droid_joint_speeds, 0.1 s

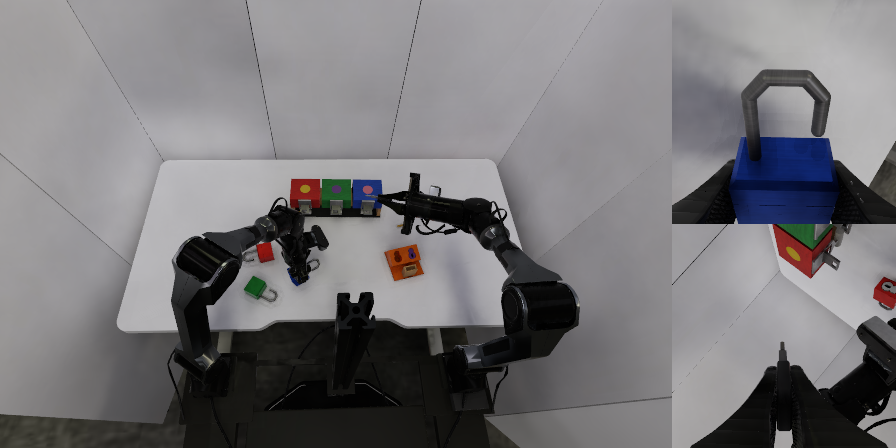R joints 0 88 -53 84 51 24, 359 -111 267, 45 82 -36, -75 12 -65, 7. L joints -34 108 -66 -9 58 39, 250 108 63, -20 -5 -98, -90 -37 21, 48. Camera -140 27 1003, 50 -2 -86, -1 -100 2

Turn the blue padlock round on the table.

[0.00, 0.00, 0.00, 0.00, 0.00, 0.00, 1.00, 0.40, 0.02, -0.04, -0.89, 0.16, -0.49, 0.95]
